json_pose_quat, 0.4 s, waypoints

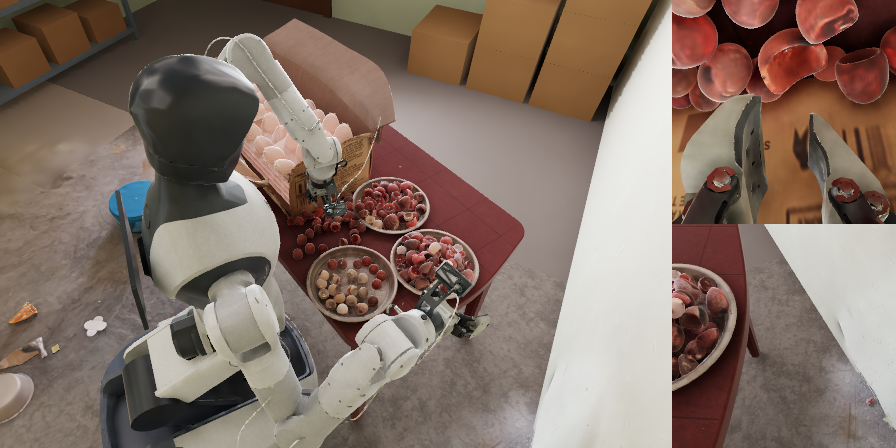R 458 -344 288, 93 25 -27, 26 -97 -3, 126. L 338 238 77, 1 15 -99, -100 1 -1, 19. Camera 3 -717 1123, 25 61 -75, 93 -38 0
{"right": {"position": [0.458, -0.344, 0.288], "rotation": [0.089, -0.792, -0.096, -0.596], "gripper": 0.126}, "left": {"position": [0.338, 0.238, 0.077], "rotation": [0.055, -0.700, 0.710, 0.050], "gripper": 0.019}}

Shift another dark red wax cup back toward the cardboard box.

{"left": {"position": [0.308, 0.209, 0.090], "rotation": [0.020, -0.520, 0.853, 0.034], "gripper": 0.026}}
